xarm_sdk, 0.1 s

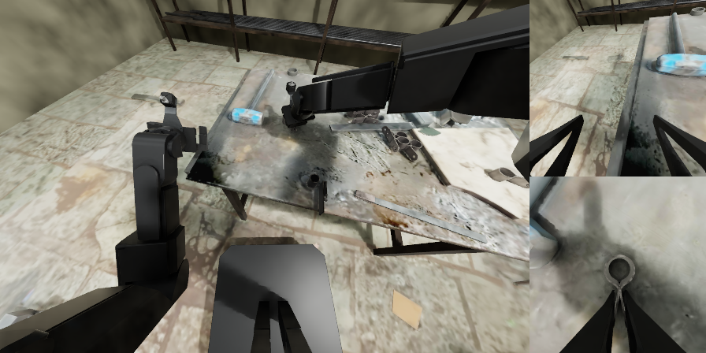R 677 -73 17, 39 14 -91, 30 -96 -2, 14. L 569 269 87, 83 8 -56, 0 -99 -15, 99. Base. Camera 218 28 420, 49 1 -87, -1 -100 -1
right.set_servo_cartesian([677.5, -72.8, 17.4, -179.0, -24.7, 16.8])
right.set_gripper_position(116)
left.set_servo_cartesian([569.2, 268.9, 87.4, -165.3, -54.9, -12.1])
left.set_gripper_position(842)
base.move(0.0, 0.0, 0.0)

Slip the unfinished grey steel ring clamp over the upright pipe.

right.set_servo_cartesian([664.5, -82.1, 28.6, -179.0, -24.2, 24.1])
right.set_gripper_position(0)
left.set_servo_cartesian([569.2, 268.7, 87.3, -165.3, -54.9, -12.0])
left.set_gripper_position(841)
base.move(-0.1, 0.0, 0.0)
